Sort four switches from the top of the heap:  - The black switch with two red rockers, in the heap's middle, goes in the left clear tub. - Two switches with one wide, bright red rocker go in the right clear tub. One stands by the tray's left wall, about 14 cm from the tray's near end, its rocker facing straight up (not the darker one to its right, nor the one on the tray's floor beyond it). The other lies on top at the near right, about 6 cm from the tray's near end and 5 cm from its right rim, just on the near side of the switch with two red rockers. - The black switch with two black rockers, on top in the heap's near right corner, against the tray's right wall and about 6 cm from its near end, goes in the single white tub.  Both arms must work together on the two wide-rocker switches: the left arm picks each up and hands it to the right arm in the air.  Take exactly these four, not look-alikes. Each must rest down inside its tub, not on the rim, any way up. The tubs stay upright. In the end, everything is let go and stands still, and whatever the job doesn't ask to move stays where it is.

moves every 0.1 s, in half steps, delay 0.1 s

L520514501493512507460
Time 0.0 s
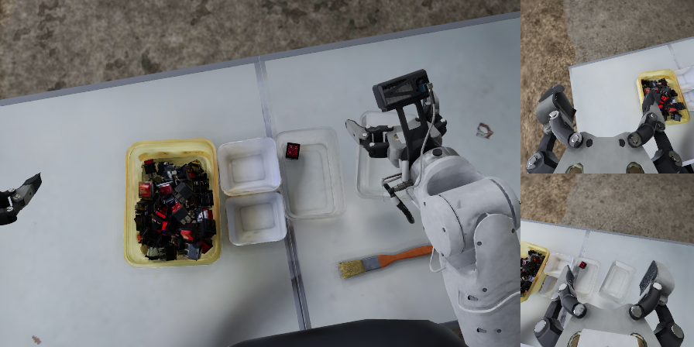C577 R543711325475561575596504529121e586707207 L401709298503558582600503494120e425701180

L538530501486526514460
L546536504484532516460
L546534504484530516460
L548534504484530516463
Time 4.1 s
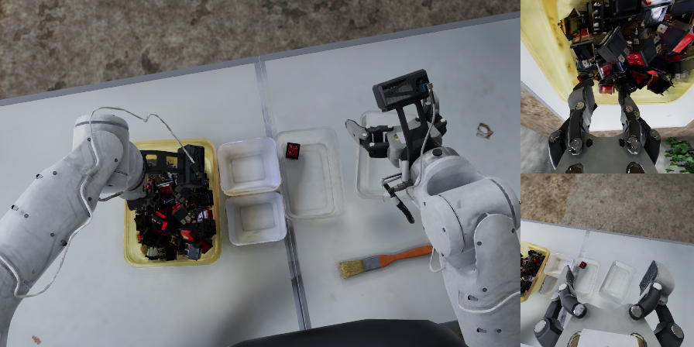C577 R543711325475561575596504529121e586707207 L446758298507600502502502400040e406671232

L498508500
L502512498e496478514
L502514496e494472515
L492508501
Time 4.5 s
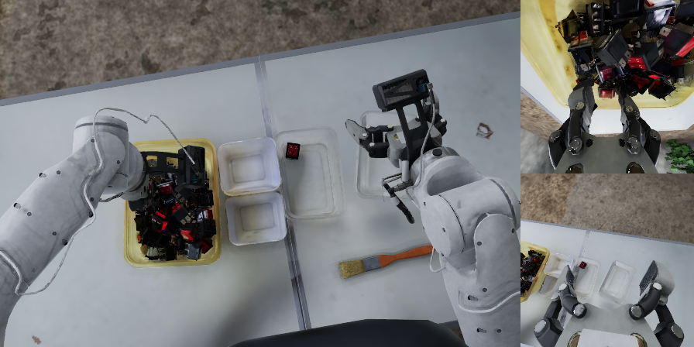C577 R543711325475561575596504529121e586707207 L447760298508600502502502400040e406669234

L494504501
L498504500
L500502500502500500476e497484510
L500502500500500500476e497484510
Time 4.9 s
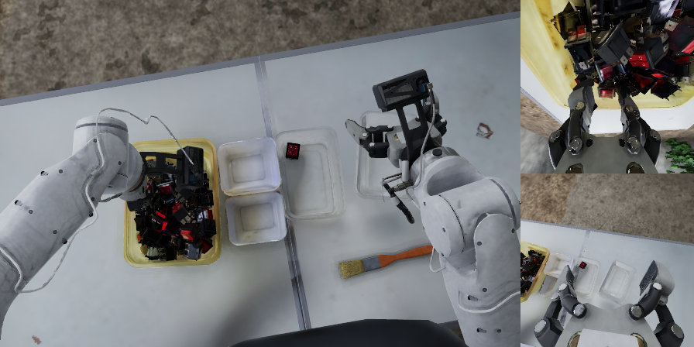C577 R543711325475561575596504529121e586707207 L447761298508600502502502400031e406667235

L496498501500502502486
L498500500500500500486
L500500500500500500486
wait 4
R487508490493496511460 L502490500
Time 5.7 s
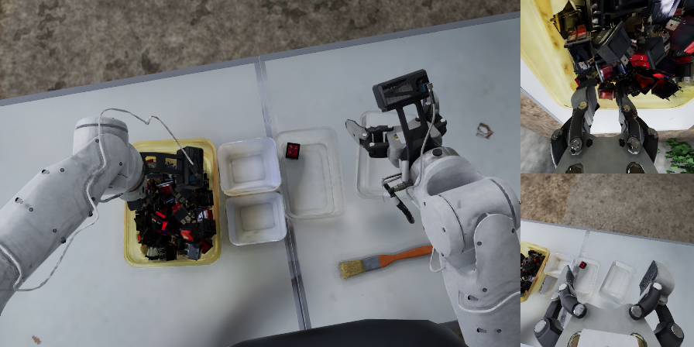C577 R543711325475561575596504529121e586707207 L446761298507600502502502400030e405665236

R472516480483490524460 L502482500
R471522476478490527460 L502466500
R472520480480490528460 L502456502e483462508
R470518480480490528460 L507444505503500494490e477456505
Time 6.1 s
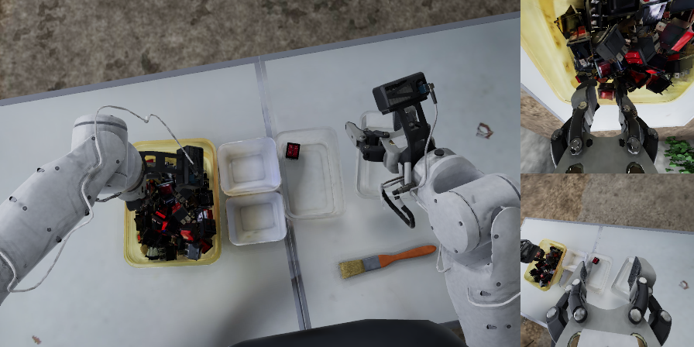C577 R537714321459563566591523534071e584708206 L447757298507600501502501400030e404664235

R473520478479492525475 L505440505503500490490
R473520478480490528490 L514446502503498478490
R470520480480490528500e505498505 L522452503504498470490
R472520480478490527500e511498505 L524456503505498464490
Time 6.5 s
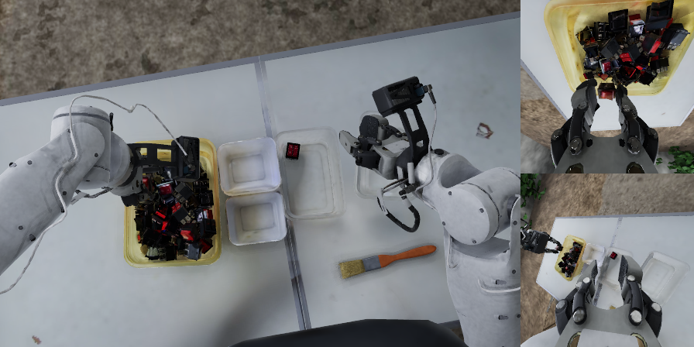C577 R529718315439561551579549536039e582708207 L450744299522598504503503400030e398657234

R473520478481490526500 L528462500503498462490e473484478
R473522478481490526500 L530472500503496464490e480486483
R471520478478490527500 L532478500504496466490
R470520480478490527500e517496510 L538484499503496464490
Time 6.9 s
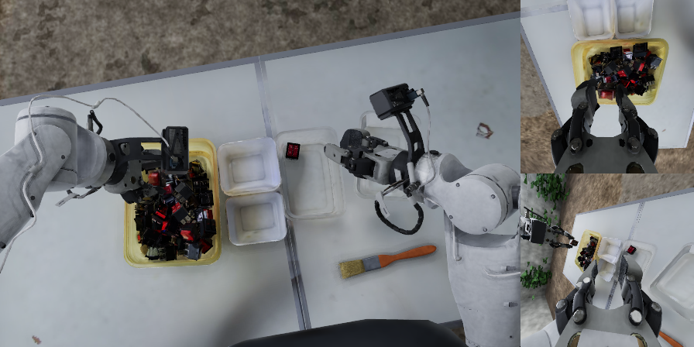C577 R523721310424554536565569533039e582708208 L458737299548588507506505400030e394656229

R470520480480490528500e525494509 L543488497503498464490
R473524476481488526500 L542490499503498464490
R471522478481488526500 L540490499503496462490e501508494
R469520478478490527500 L542490499503496462490e502506498
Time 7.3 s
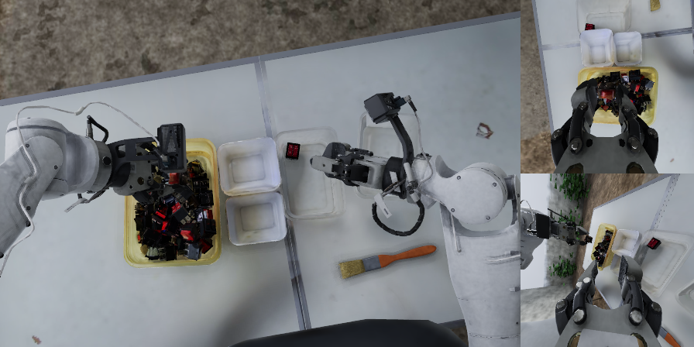C577 R517725305412541523546585526039e584708210 L469734299571570510509505401030e394660227

R467518478478490527500e512496516 L537494497502498466490
R468516482478490527500e519494523 L542492499500496466490
R472516486479488525500 L545492498501496464490
R469508492481488526500 L544490500503496462490
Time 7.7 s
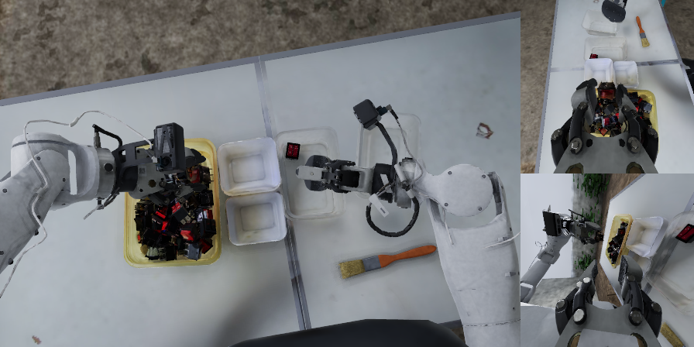C577 R510727301404524510526595515039e584708214 L478730299586549513512504401030e396663227

R466500500480488528500 L542492499503496464490e521522509
R469496502481490526500e505494543 L538494499502496468490e523518513
R475496503485492520500e517490539 L531498496501498474490
R482504500488492515500 L527498497501498478490
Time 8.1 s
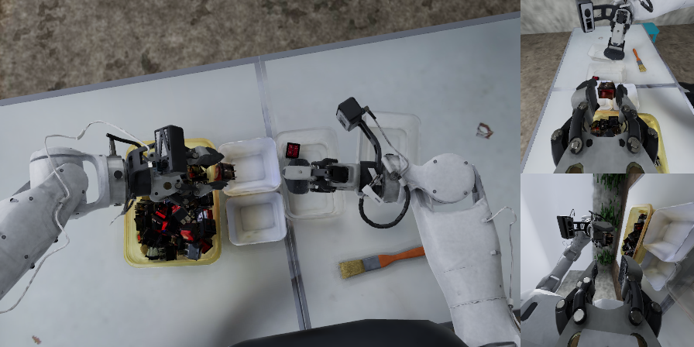C577 R505726301400508502508600504039e582707219 L486727300595528516515504401030e399668228

R488502500493496509500 L514504498499500490490
R490500501495498507500e512494518 L512502500499500492490
R490498501495496509500e518492520 L512496500502498488490
R492504499493494507500 L514498498502498488490e513502512
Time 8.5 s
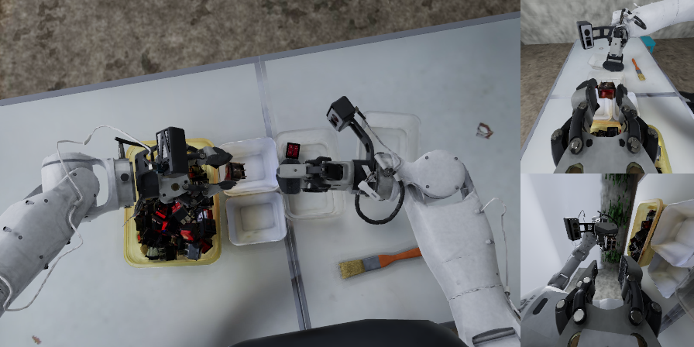C577 R502725301400499498499600498039e583706224 L490726299597517517516502401030e403671229

R490500501493496507500 L512500500500500488490e514500514
R490498501495498507500 L512500498499502490490
R490498499495496507500e510492519 L512500500501500490490
R492500499495496505500e518490520 L510502497501498492490
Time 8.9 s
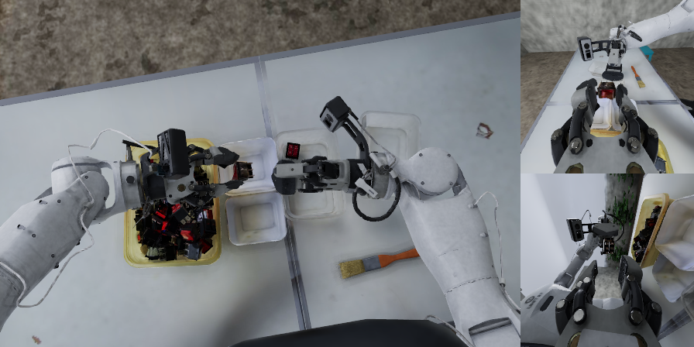C577 R500725300400493496493600494039e583706227 L493725300598509517517502401030e405672231

R498504500 L504504499
hold
hold
hold
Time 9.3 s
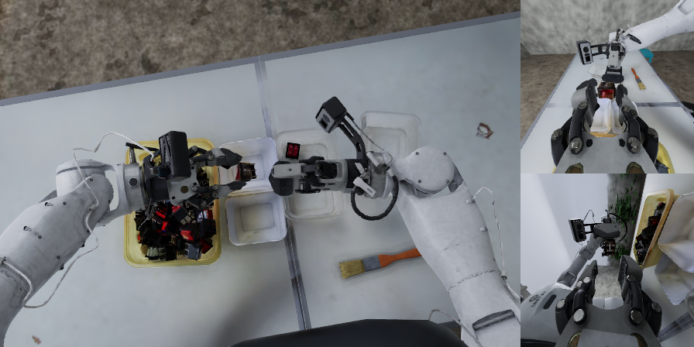C577 R500725300400493495493600493039e584705229 L493726299598507518518501402030e406673231

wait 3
R483502504499500504500
R471504506
R467502504499500506500
R475500503
R480500499498500504500e502494514
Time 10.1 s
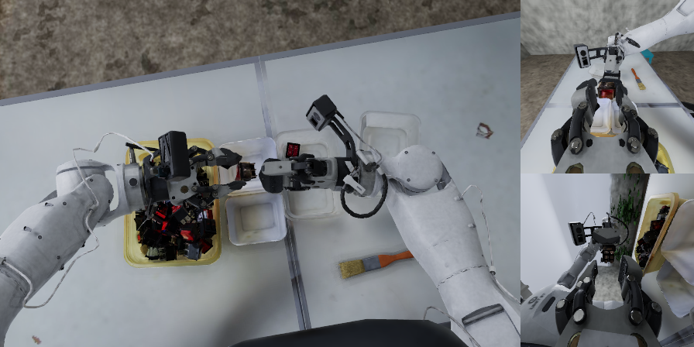C577 R495726302401489495490599493039e581705231 L493726299598507518518501402030e406673231

R482498500499500504500e506494517
R486502496
R486500498
R484498500
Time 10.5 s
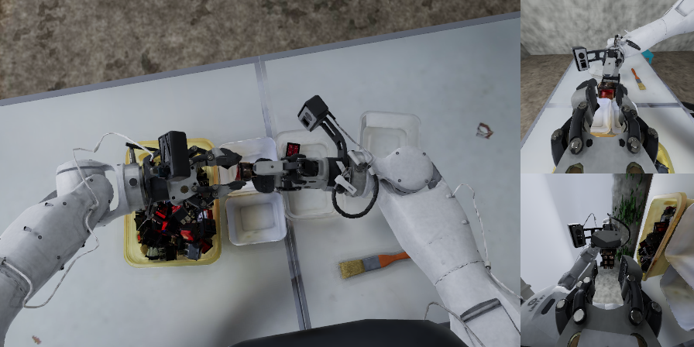C577 R492725302401488496488599492039e581704233 L493726299598507518518501402030e406673231

R486498498
R492500499e507494511
R494500499e509494511
R498502498500498500471
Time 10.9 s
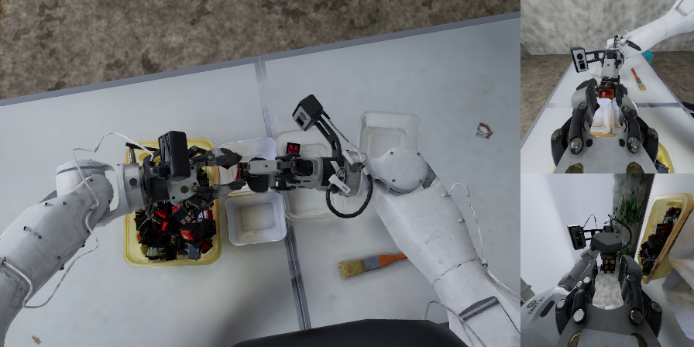C577 R490725302401488495488599492039e581704234 L493726299598507518518501402030e406673231

R498502498500498502471
R498500498500498500482
R498500498500500500489
R498500498500500500489
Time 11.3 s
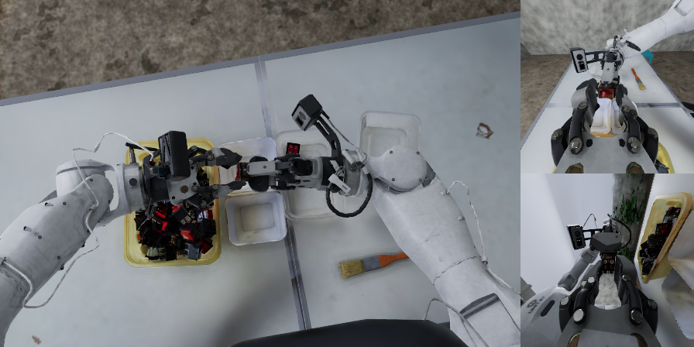C577 R490725302401487495488599492021e581704235 L493726300598507518518501402030e406673231

R498500498500500500489
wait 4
L500500498500500500514
L500500498500500500513
L500500500500500500509
hold
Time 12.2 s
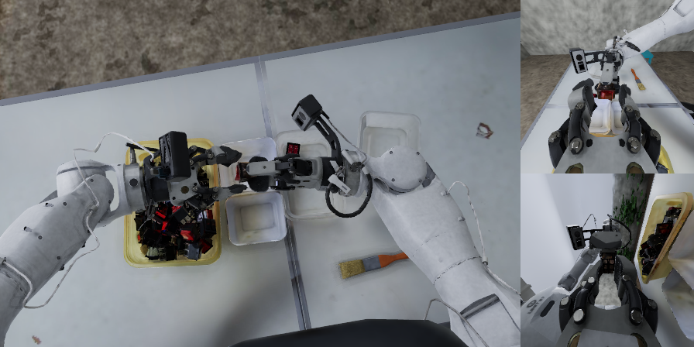C577 R490725302401487495488599492021e582704234 L494726299598507517517501402041e406673230

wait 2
R522504501501500496490 L488502498499500504500
R542508503501500494490 L476502495497502508500
R557512513504502482490 L473506490494504515500
R560512520505504474490 L477510489493504523500
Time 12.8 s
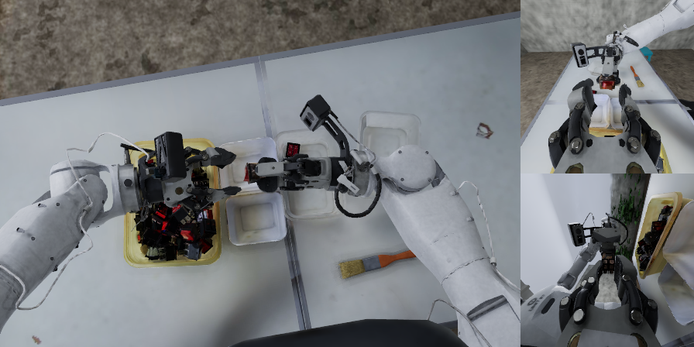C577 R496727302400494495494600493021e587702234 L490727298598514516516500401041e403670230

R563510524510506469490 L480512485492506529500
R564514522511506465490 L480510481490508533500
R564512522509506465490 L482510482489508535500e476448511
R565512525509504465490 L482510484492508533500e482448516
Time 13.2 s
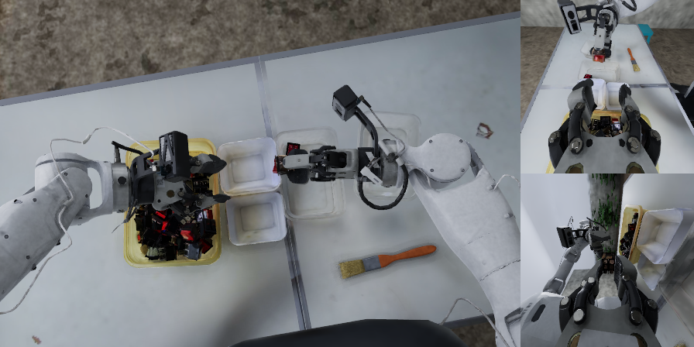C577 R508730307402518499518598498021e598698233 L485731295592537510513495401041e398664229

R565512525511504463490 L480514483491510535500
R563510526511506463490 L478514481489508535500
R563508526511506465490 L480512483490508533500
R563512524509504465490 L480512481490508533500
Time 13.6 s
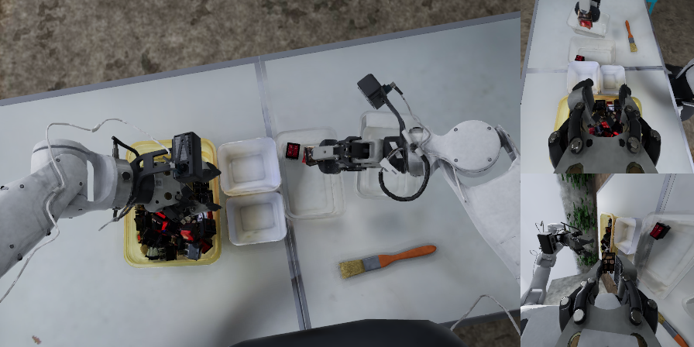C577 R519734311409541504541591503021e607693233 L481735291582557503510491401041e396656232

R563512524509504463490 L482512484490508533500
R563508526511506463490 L482512484490508533500
R563508526511504465490 L482514484491508535500e518458533
R561510526511504465490 L482514484491508535500e524458535
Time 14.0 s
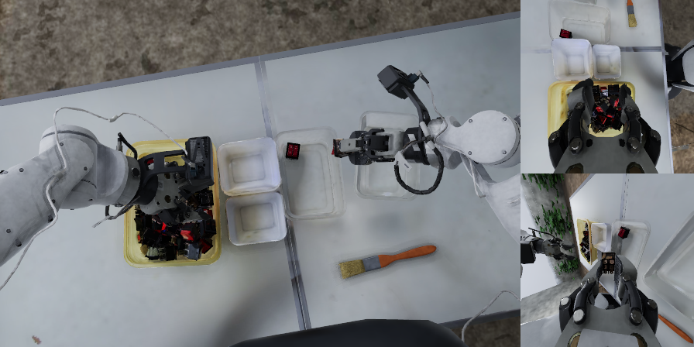C577 R533738316423563510564577505021e614687234 L476738288565576494509484402041e397650236

R561508526511504465490 L486516486489510535500
R561508526509504465490 L491518491489510535500
R557514525509506465490 L497520496489508535500
R548518520509504465490 L497520496492506533500
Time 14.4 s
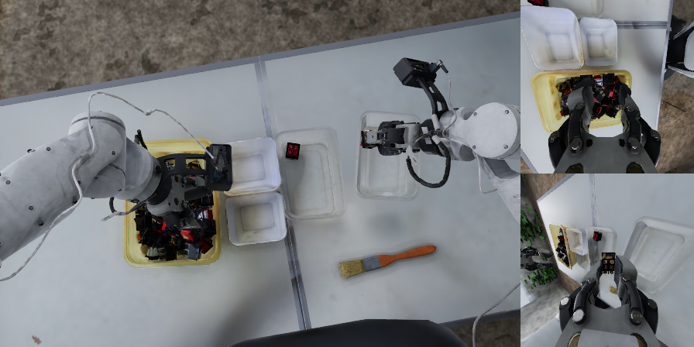C577 R547743321446582518584554507021e618682235 L473743284541590482507477403041e405643244

R525510511507502479490 L498512500495504520500
R515514508506502483490 L498510500496504518500
R517524508507502477490 L494514497493504523500
R513524506505502478490 L501512496493506521500
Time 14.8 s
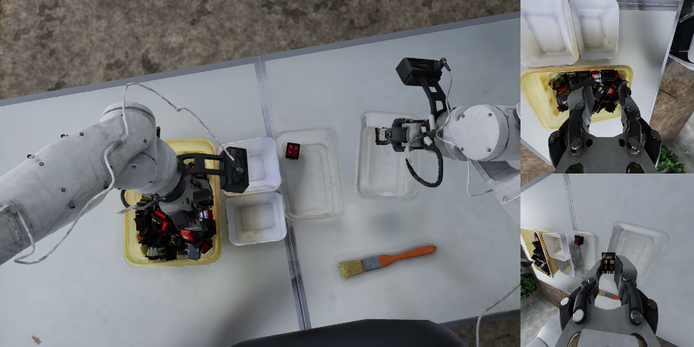C577 R553748323462590523592538507021e618681237 L473745283525594476508474404041e412642249

R503510504503502490490 L498506502498504512500
R503508504503500492490 L498504504499502510500
R505512505504500488490 L496506501496502512500
R503512504503502490490e490510503 L500506500496502512500
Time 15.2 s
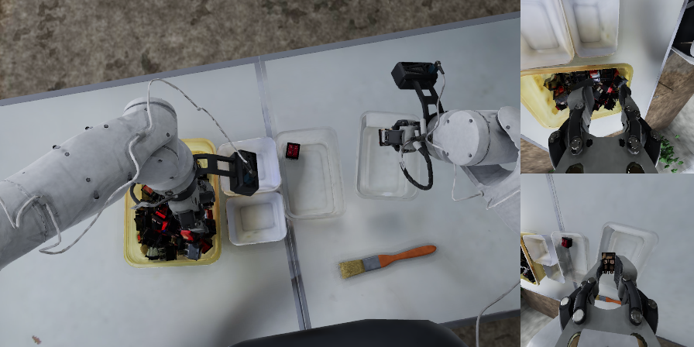C577 R554750324469592524595530507021e617681237 L473747283517595474508472404041e418642252

R503510504503502492490 L496506499498502512500
R504512502501502492490 L496506499499502510500
R506512501501500490490 L498506500497502510500
R506510503501500490490 L498506500497500510500
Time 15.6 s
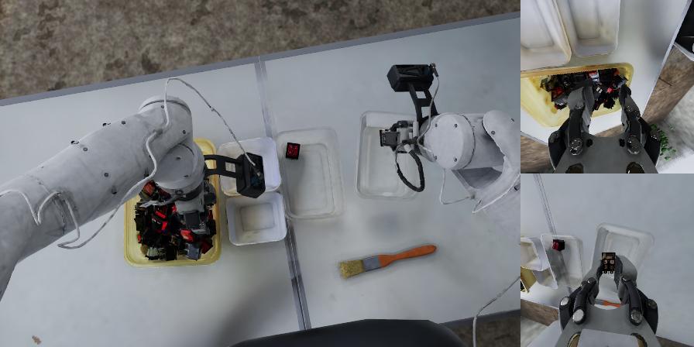C577 R555753324476593527597523506021e616682238 L472748282509595471509471405041e422642254

R504506502
hold
hold
hold
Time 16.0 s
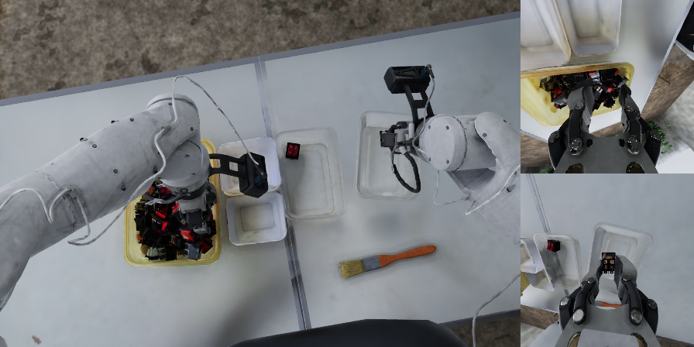C577 R556754325479594527598520506021e615683239 L472748282507595471510470405041e424643255

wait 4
R500518502 L499512494502502500500
R500534502 L499522490
R500526500 L500518488
R500524498 L501514492502502498500
R500524500 L502516496
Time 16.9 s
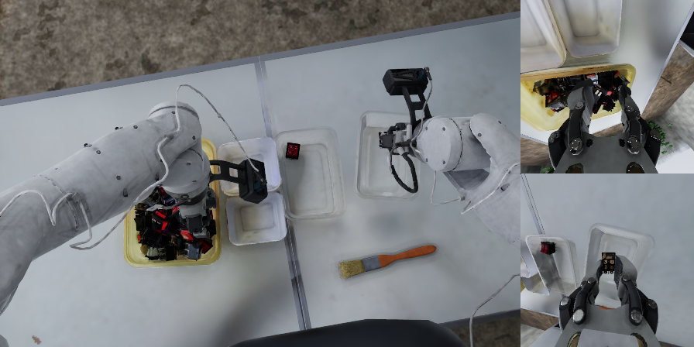C577 R556759325479594527598520506021e614684239 L472752281507596472509471405041e424644255

R501526496 L501514494502502498500
R500522498 L501512496
R498518498 L501508496
R498516498 L501508496
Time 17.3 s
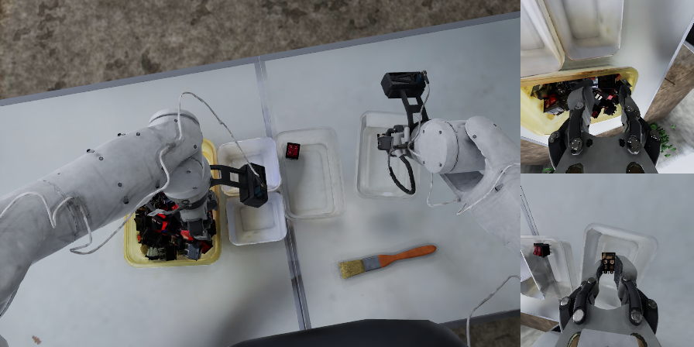C577 R556763325479594527598520506021e612686239 L472754280507596473508473404041e424645254

R500512498 L500504498
R500512498 L500504498
R500514498 L500506498
R498512498 L501506496
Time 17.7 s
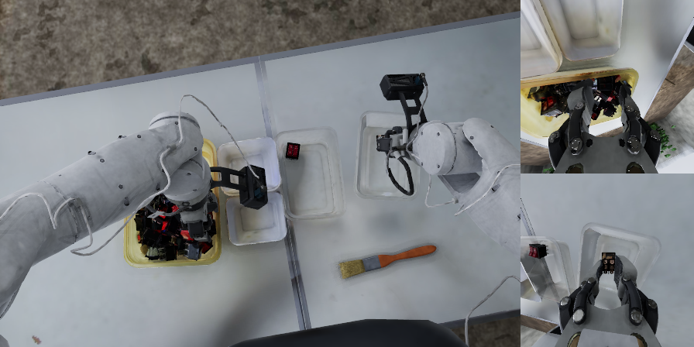C577 R556766325479594527598520506021e612686239 L472755279507596473508473404041e424646254

R498508498 L500504498
R498504500502500500516 L500502498500500500474
R500502500502500500516 L500502498500500500474
R500502498500500500512 L500500500500500500484
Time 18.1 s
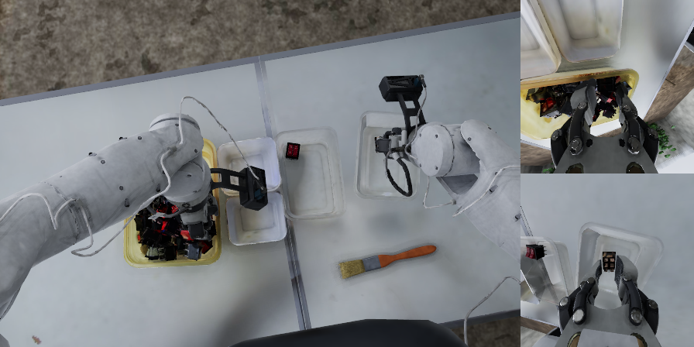C577 R556767325479594527598520506033e611687238 L472756279507596473509473404030e424646254

L500500500500500500487
L502500500500500500487
L502500500500500500487
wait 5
R503484494 L500490500
R505468491 L500480502
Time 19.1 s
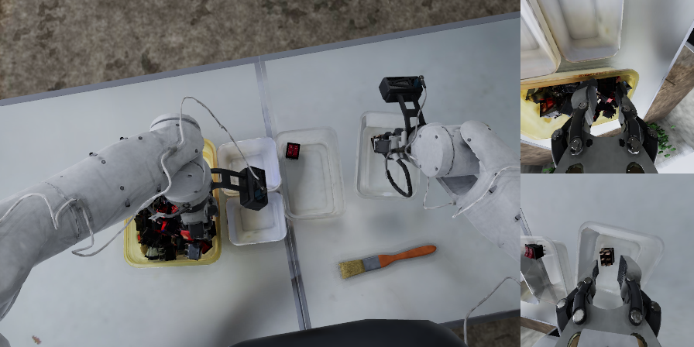C577 R556766325479594527598520506035e612686238 L472756279507596473509473404030e424646254

R507462493 L499464504
R505464495 L497454508
R502464496 L509450509506498499490
R500466498 L521452511512494500490
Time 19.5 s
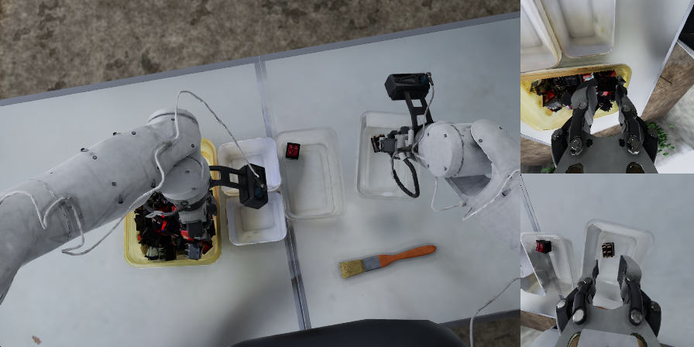C577 R557759323479594527598520506035e615684237 L473749279507596473509473404030e422642254

R500466500 L543464510518488500490
R500464502 L557476511522484499490
R499462504 L563486508525484497490e498506498
R499462504 L563492510527484497490e502514500
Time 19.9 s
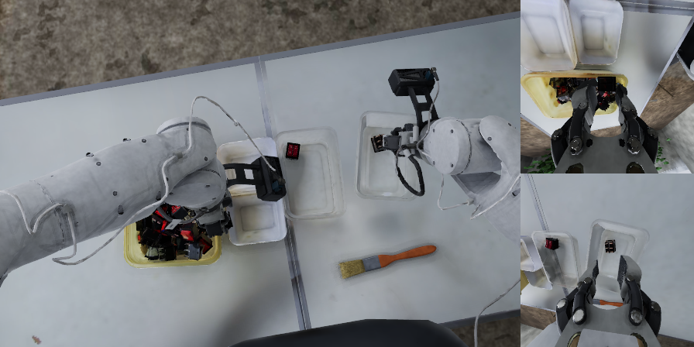C577 R557753323479594527598520506035e617682237 L482744282509599488520486403030e421638254

R500476502 L538496499512490498490
R500478502 L531512498512492498490
R498476500 L527524508518486498490
R500476502 L527522495514492498490
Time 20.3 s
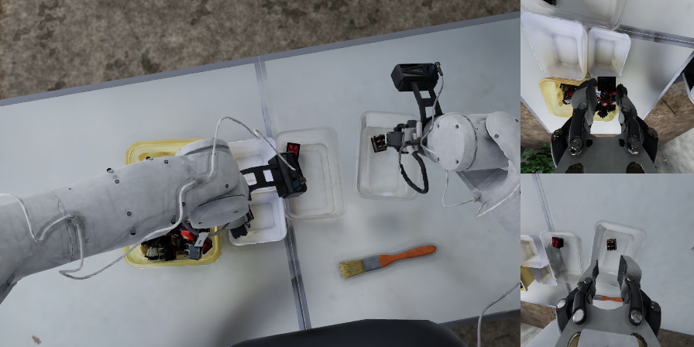C577 R557747323479594527598520506035e618680238 L491746284511599505532501405029e422641254

R500482502 L517522496510494499490
R500486502 L510522499508494499490
R500486502 L508520499506494501490
R500488502 L506516499506496501490
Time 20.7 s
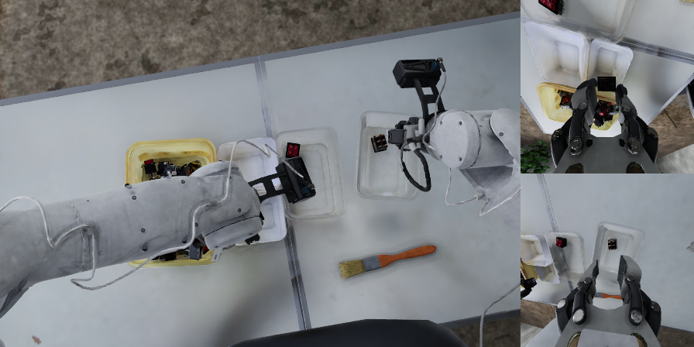C577 R557744323479594527598520506035e619679238 L494750284511599512537507407029e423644254

R500490502 L506514501506498499490
R500490500 L502514500506498501490
R500490500 L504514499506496501490
R500490502 L506512499
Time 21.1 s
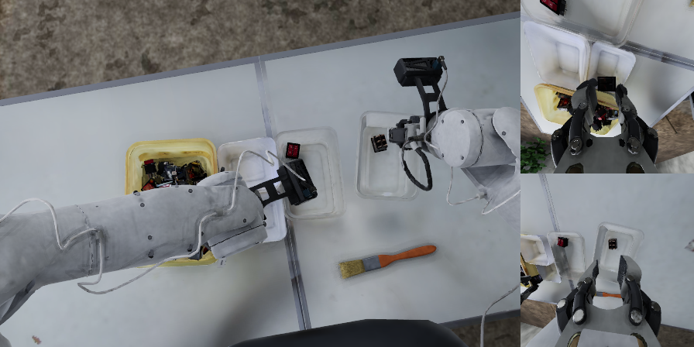C577 R557743323479594527598520506035e619678238 L495752285511598516539510409029e424646254

R500492502 L504508499
R500494502 Le497510496
Le495508495
hold
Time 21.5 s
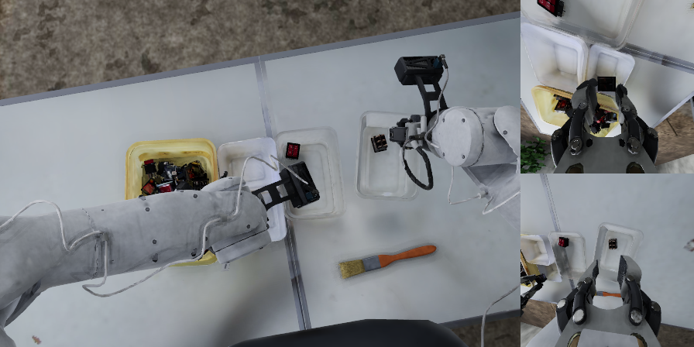C577 R557742323479594527598520506035e619678238 L496754284511598516540511409029e425648254

L498498504
L498498504
hold
hold
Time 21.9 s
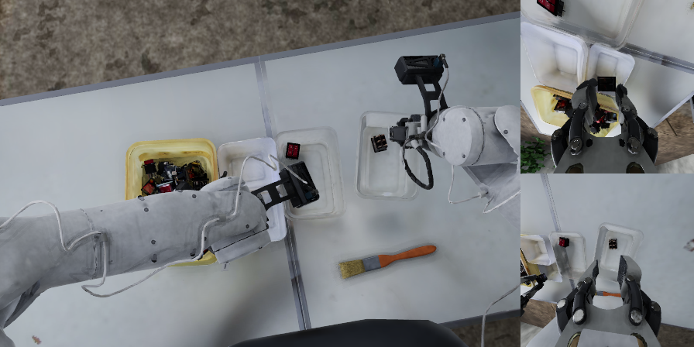C577 R557742323479594527598520506035e619678238 L495754284511598517540511409029e425648254

hold
L500516502
L498532502
L498526498
L498524498
L502526500
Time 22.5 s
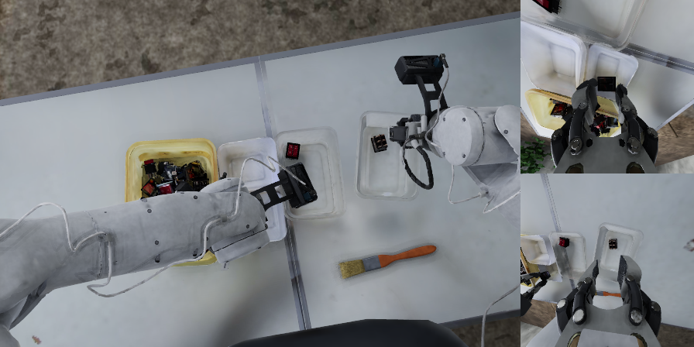C577 R557742323479594527598520506035e619678238 L495758285511598517540511409029e426651254

L499526496
L499522496
L500518498
L500518498
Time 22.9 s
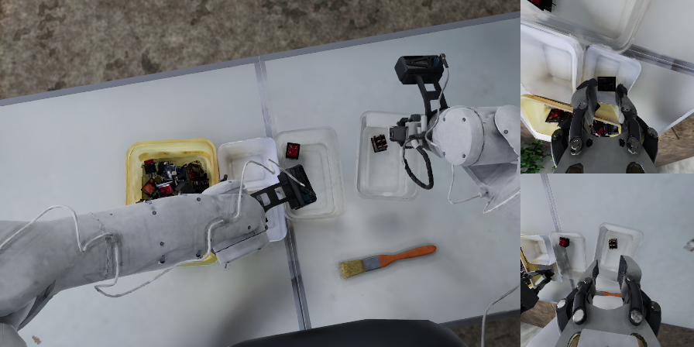C577 R557742323479594527598520506035e619678238 L495762285511598517540511409029e427653253

L500512498
L500512498
L500512500
L500512498
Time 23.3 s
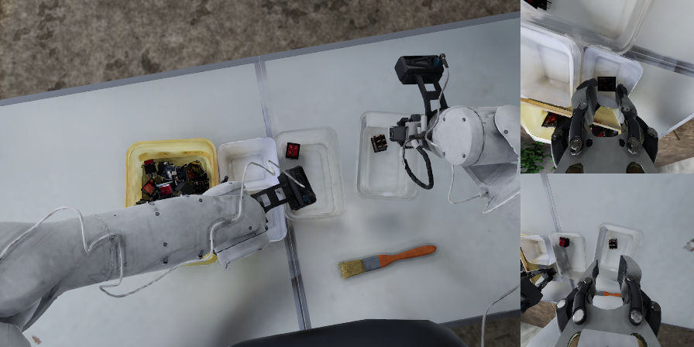C577 R557742323479594527598520506035e619678238 L495765285511598517540511409029e428655253

L500510498e499512496
L500506498502500500514e497510496
L500502498500498500513
L500500498500500500510
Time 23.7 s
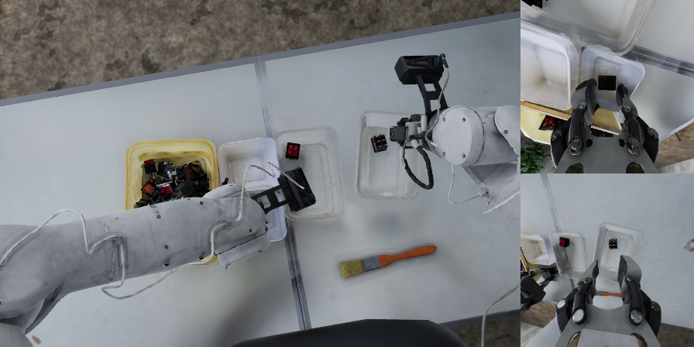C577 R557742323479594527598520506035e619678238 L495766285510598518540512409040e428656253

hold
hold
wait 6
L498478498
L497456496
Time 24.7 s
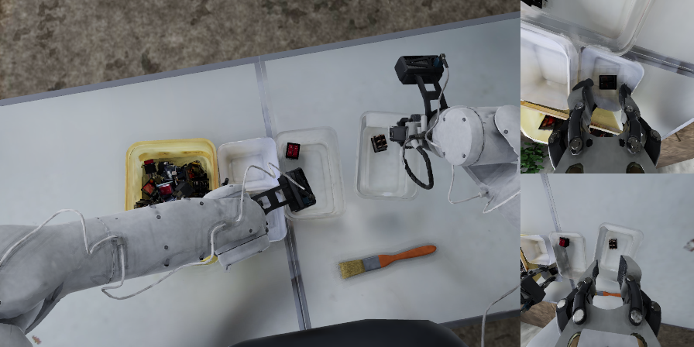C577 R557742323479594527598520506035e619678238 L495765284510598517540512409041e427655253

L498428500
L498414502500498498500
L490420503501490494488
L480434499499484492488e446482481
